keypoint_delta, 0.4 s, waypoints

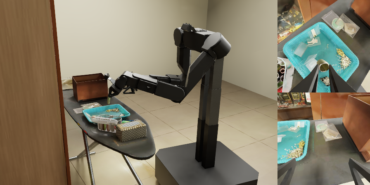R -113 716 2008, -88 36 -30, -32 2 95, 99. L -176 660 1763, -58 76 28, 29 -13 95, 19. Camera 823, 0 34 94, 100 0 0

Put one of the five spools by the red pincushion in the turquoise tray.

L487532551509508497513509506
